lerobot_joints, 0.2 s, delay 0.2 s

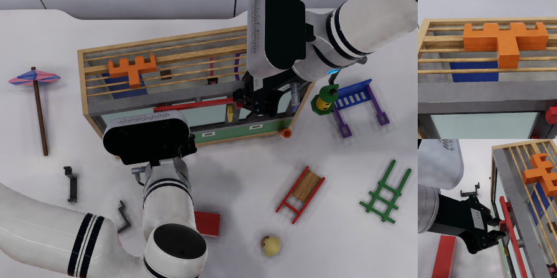R joints 82 69 24 62 -48 59 -60, 406 -43 259, 2 50 -87, 100 -3 1, 0. L joints -68 -108 -25 -99 -20 97 68, 386 73 163, 66 10 -74, 14 -99 0, 18. Camera 156 4 868, 30 0 -96, -1 -100 0
{"right_j1.pos": 81.6, "right_j2.pos": 69.1, "right_j3.pos": 23.6, "right_j4.pos": 61.9, "right_j5.pos": -47.9, "right_j6.pos": 58.6, "right_j7.pos": -60.1, "right_grip.pos": 0, "left_j1.pos": -68.5, "left_j2.pos": -108.1, "left_j3.pos": -25.2, "left_j4.pos": -99.0, "left_j5.pos": -20.1, "left_j6.pos": 97.2, "left_j7.pos": 67.5, "left_grip.pos": 33}

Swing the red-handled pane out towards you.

{"right_j1.pos": 80.6, "right_j2.pos": 69.8, "right_j3.pos": 23.2, "right_j4.pos": 62.0, "right_j5.pos": -48.2, "right_j6.pos": 57.4, "right_j7.pos": -60.6, "right_grip.pos": 0, "left_j1.pos": -68.6, "left_j2.pos": -107.6, "left_j3.pos": -25.4, "left_j4.pos": -98.0, "left_j5.pos": -20.5, "left_j6.pos": 95.9, "left_j7.pos": 68.2, "left_grip.pos": 0}
